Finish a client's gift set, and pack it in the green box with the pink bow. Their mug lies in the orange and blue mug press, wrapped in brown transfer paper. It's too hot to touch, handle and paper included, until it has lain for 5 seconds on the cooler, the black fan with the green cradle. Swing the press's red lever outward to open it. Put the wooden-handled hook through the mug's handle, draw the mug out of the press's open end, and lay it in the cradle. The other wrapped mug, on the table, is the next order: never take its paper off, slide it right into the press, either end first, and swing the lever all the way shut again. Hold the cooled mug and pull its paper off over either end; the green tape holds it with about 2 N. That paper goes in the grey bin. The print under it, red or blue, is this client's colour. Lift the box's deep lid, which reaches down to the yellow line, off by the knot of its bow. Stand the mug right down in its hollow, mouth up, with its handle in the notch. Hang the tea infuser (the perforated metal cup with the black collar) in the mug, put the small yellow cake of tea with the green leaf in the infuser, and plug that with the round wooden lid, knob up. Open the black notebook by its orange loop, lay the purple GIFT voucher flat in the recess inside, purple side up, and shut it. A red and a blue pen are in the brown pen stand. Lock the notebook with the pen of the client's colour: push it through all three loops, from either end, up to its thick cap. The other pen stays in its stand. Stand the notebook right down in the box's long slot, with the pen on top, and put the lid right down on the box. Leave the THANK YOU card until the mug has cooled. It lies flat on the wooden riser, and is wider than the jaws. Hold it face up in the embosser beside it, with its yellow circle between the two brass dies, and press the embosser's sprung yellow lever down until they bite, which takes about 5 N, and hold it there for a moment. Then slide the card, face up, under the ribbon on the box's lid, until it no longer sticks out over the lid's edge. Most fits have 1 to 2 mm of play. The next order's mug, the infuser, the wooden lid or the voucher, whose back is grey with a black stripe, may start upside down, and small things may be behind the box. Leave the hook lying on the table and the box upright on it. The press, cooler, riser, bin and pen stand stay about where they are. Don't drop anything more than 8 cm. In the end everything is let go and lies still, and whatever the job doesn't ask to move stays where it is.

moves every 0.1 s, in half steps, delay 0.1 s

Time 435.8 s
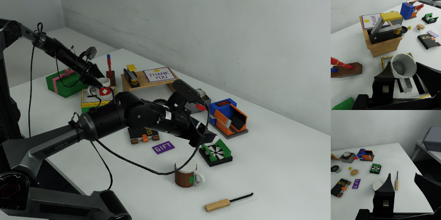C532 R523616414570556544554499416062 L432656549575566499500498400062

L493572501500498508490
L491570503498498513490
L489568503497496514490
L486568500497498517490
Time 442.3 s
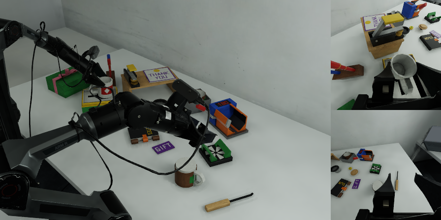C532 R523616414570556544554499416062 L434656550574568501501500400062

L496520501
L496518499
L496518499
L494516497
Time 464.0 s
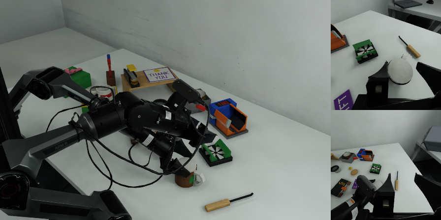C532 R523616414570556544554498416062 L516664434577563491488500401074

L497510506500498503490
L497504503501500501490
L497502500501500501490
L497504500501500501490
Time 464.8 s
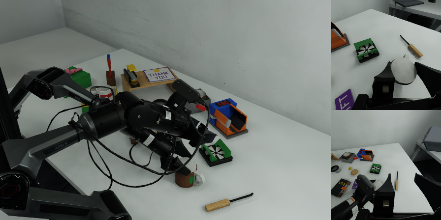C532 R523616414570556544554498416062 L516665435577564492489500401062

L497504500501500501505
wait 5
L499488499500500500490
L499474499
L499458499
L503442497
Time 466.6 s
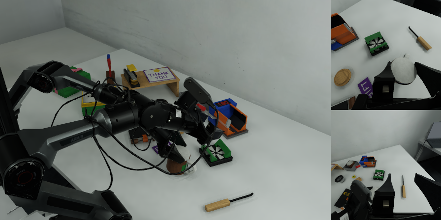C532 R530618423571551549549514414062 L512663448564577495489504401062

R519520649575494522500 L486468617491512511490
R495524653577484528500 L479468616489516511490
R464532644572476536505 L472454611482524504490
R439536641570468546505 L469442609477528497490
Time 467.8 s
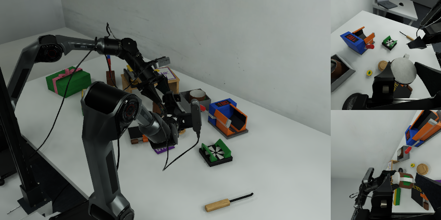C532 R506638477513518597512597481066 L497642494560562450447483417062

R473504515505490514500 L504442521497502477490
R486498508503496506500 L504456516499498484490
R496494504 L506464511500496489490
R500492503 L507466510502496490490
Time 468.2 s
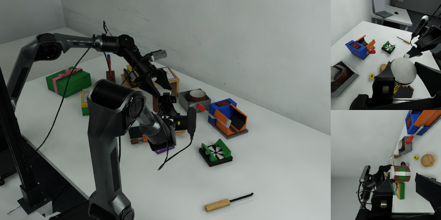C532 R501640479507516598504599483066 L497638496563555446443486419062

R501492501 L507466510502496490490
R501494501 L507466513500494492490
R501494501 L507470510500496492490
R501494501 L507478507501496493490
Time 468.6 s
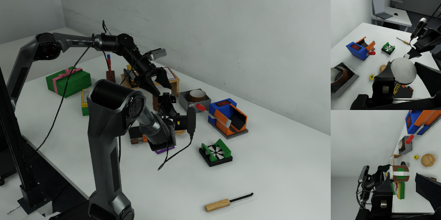C532 R501640479507516598504599483066 L497636496564554446443487419062

R501494501 L506488509
R501494501 L506494506
R500496500 L503498503
hold
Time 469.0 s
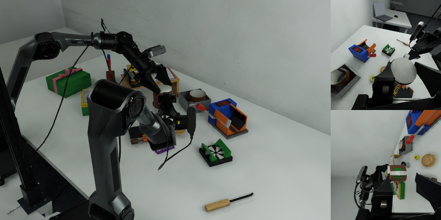C532 R501640480507516598504599484066 L497634496566553446443488419062

hold
hold
hold
hold
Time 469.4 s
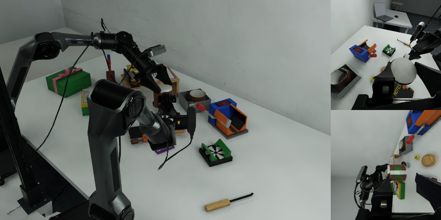C532 R501639480507516598504599484066 L497634496566553447443489418062

hold
R501498516
R504498533503500500500
R507502544
R507510547
R504512530
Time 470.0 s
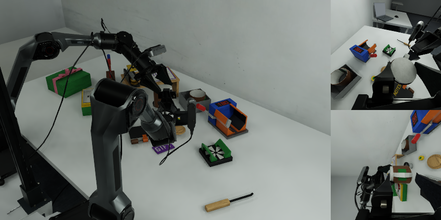C532 R501638485506513599505599487066 L497634496566553447443489418062

R504514516
R504514504
R504514501
R504514501496502501460
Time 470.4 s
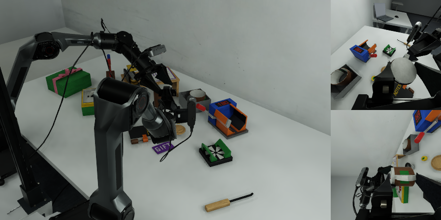C532 R501638487506512599505599487066 L497634497566553447443489418062

R504514501496502501460
R501506501497500500460 L500504500
R501502501500500500460 L500506500
R501502501500500500460 L499506501
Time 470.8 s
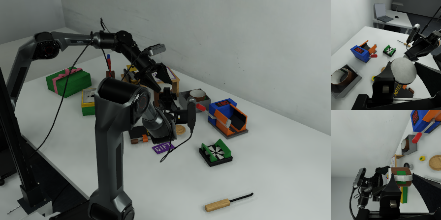C532 R502639487506514599504599485048 L497633497567552447444489418062

R501502501500500500460 L500506500
L500506500
L500506500
L500504500
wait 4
L500502500500500500521
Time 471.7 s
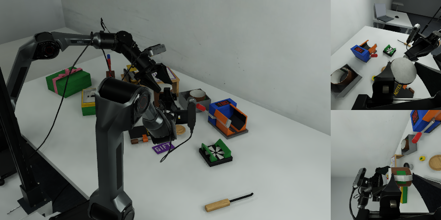C532 R502640488506514599504599485048 L497633497567552447444489418062

L500502500500500500521
L500502500500500500514
R499496499
R499496499
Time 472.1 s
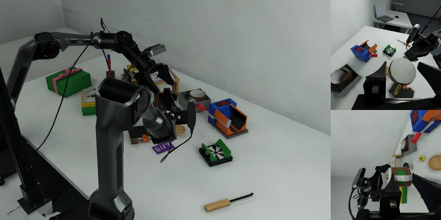C532 R502640488506515599504599485048 L497633497567553447444489418081

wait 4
L487492510
L474482520
R506502494 L457464533
R513508490 L440446545500500500500
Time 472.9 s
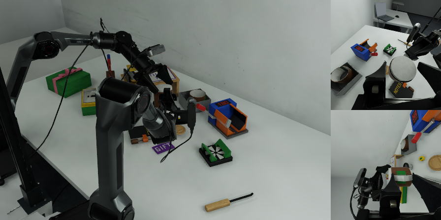C532 R502640488506515599504599485048 L496633499567553448445488418082

R520506489500500497490 L422446560503486509500
R524504490497500494490 L407454571507470518500
R540490498492502486490 L392464584508450526500
R555476508488506476490 L380470592510438530500
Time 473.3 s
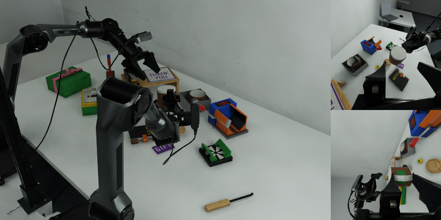C532 R505640486508515599506599484048 L483626509569557455454487412082

R595456514478516460490 L372474595510428527500
R621444516472524449490 L367476596511424523500
R650444505464532440490 L362480588511422517500
R663450495458538437490 L358480580513422513500
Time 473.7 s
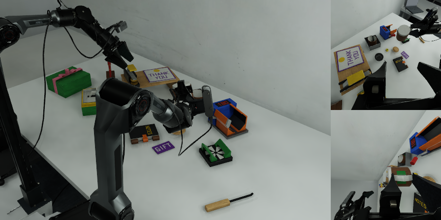C532 R520634488520524595524593472048 L461621523570570485491487401082

R670470482447540440490 L354482570513422507500
R671488475438540446490 L351482565514422503500
R663528469427534457490 L348484556516424499500
R652556464418530462490 L345484551518424496500
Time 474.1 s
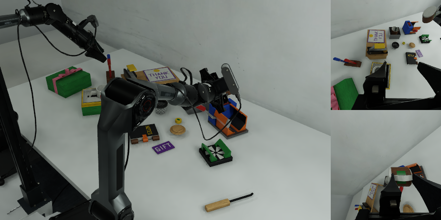C532 R547627487549536579542570442048 L437619533565574519534494406082

R623592469411516475490 L343486539520424492500
R599614473408508486490 L340488531523424489500
R560622487417498498490 L355490521524430485500
R533618493425494503490 L370492515524438485500
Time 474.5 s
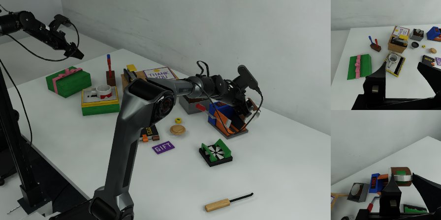C532 R567641483561560552544529415048 L410619538552569550569500428082

R510586504445494504490 L401492510523454486500
R494558514460494502490 L426490508519466487500
R490528513480496500490 L460488505513480493500
R497510506490496498490 L482486507509490494500
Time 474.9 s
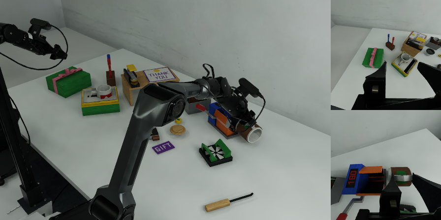C532 R568656483558574534546505411048 L394620539541561568585501448082

R503500500494498497490 L493486507509494497500
R504498499494498497490 L497488506507498499500
R506500497 L499488504506498497500
R506500497 L499486504506498497500
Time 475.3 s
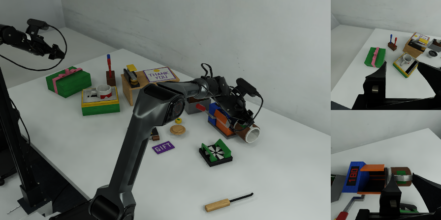C532 R568656484558575533547503412048 L393619539539560570587501450082

R504502499 L499488504
L500492503
L501494501
hold
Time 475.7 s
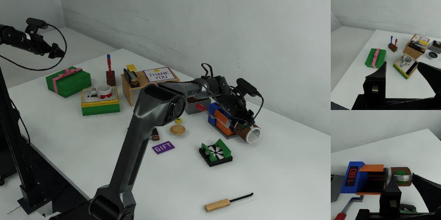C532 R568656484558575532547501412048 L393618540539558571587501451082

hold
hold
hold
R500500500507500504490
R500500500513500507490
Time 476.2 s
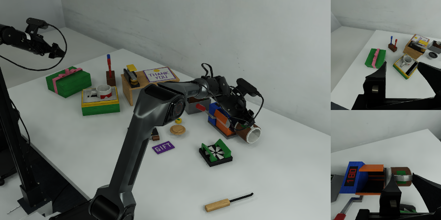C532 R568656484558575532548501412048 L393618540539558571587501451082

R500500500518500510490
R497500500522500512490
R497496500525500512490
R497490500527500513490
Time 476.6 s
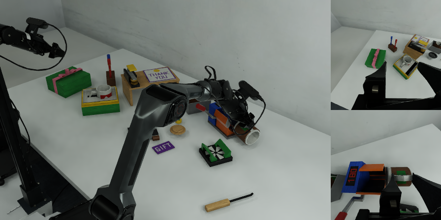C532 R568658484554576537547509412048 L393618540539558572587501451082

R499488501527500513490
R499486501527502510490
R499486501520502506490
R500486503513502502490
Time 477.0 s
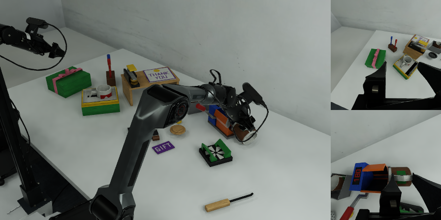C532 R568659484548575546546523414048 L393618540539558572587501451082

R499486507508502500490
R496486510507502499490
R493486515507502499490
R494486517507502499490
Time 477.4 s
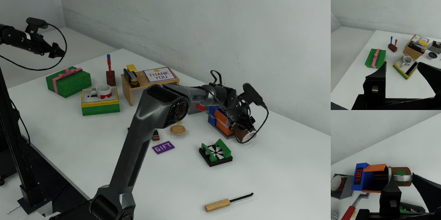C532 R567659484548574547546524414048 L393618540539558572587501451082

R493490518507500499490
R496494516506500500490
R498500513506502500490
R501506513506502500490
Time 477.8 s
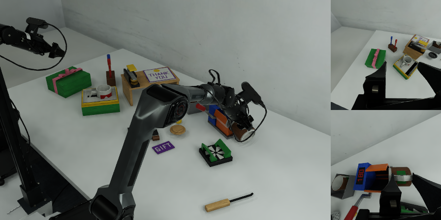C532 R566659485548574547546525415048 L393618540539558572587501451082

R500506511
R498500513503500497490
R497498514500500497490
R497496514497500497490
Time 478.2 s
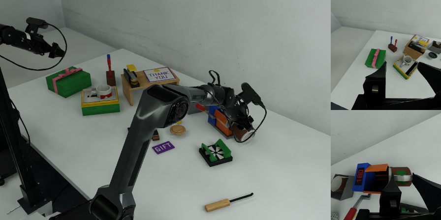C532 R567659486549574547546524414048 L393618540539558572587501451082

R494496514496502496490
R494496514496502496490
R493496513497502497490
R494496511497502497490
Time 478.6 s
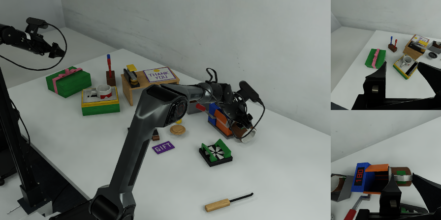C532 R566659487551574543547519414048 L393618540539558572587501451082

R496496513497502497490
R496498513497502497490
R494498511497500497490
R494498511497500497490
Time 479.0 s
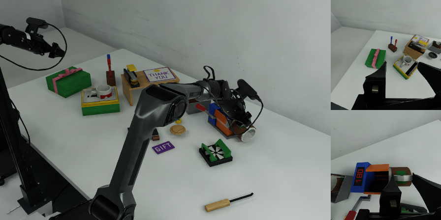C532 R566658488553575540547514413048 L393618540539558572587501451082

R496498510497500497490
R494496511494502497490
R494498511
R494498511497502497490
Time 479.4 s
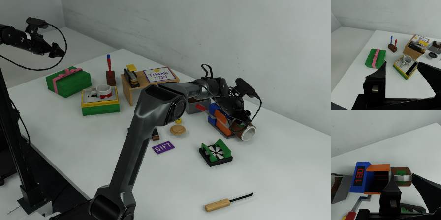C532 R566658488554575537547509412048 L393618540539558572587501451082

R493498513497502497490
R494496514
R494498514499500499490
R493498515499500499490
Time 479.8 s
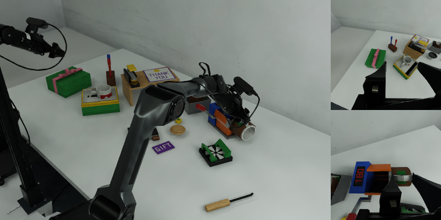C532 R565657489556576534547505412048 L393618540539558572587501451082

R493496515499500499490
R491496517499500499490
R491498514
R491498514
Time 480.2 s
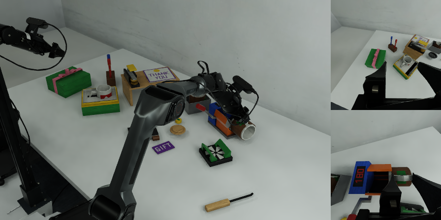C532 R565657490557576531547502412048 L393618540539558572587501451082

R493498513
R493498513
R493498513
R493498513
R493498513
R494498511
R494498511
R494498511
R494498508
R494498508
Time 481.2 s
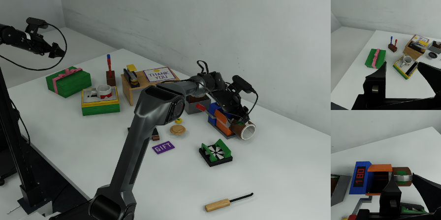C532 R565657490557576531546502411048 L393618540539558572587501451082

R497500506
R497500506
R497498506
R497500503
